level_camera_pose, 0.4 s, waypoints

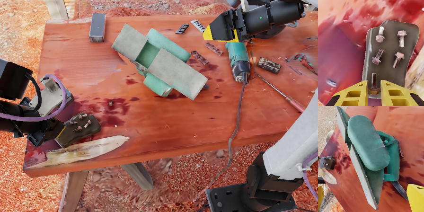R 178 352 496, -75 62 21, 59 49 64, 92. L -214 505 296, 31 85 42, 78 2 -63, 11. Camera 557, 7 80 59, 100 -9 0
R545588374425562521559549564092 L447626324531585542578502437011

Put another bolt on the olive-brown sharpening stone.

R545588374425562521559549564093 L447631324530589536577500436000
